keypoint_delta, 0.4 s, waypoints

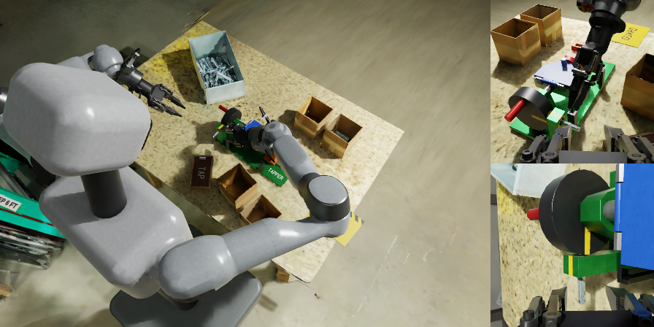R -80 1038 768, -62 60 51, 48 80 -37, 45. L -229 916 782, 78 59 -19, -24 0 -97, 39. Camera 1143, 0 85 52, 100 0 0

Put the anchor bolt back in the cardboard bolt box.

R475518514496490503496500500 L500500500499500495501500504
